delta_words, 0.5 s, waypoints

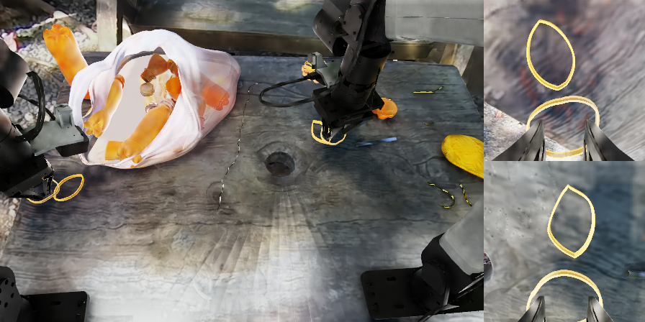R 190 504 372, 1 100 -3, 95 0 33, 29. L -309 504 247, 0 100 -5, 67 -3 -74, 29. Camera 566, 3 86 51, 100 -4 0

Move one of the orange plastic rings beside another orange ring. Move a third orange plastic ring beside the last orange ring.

R right 1 up 11 away 10 tipaway 2 open 1 L left 3 up 11 away 10 tipaway 2 open 1
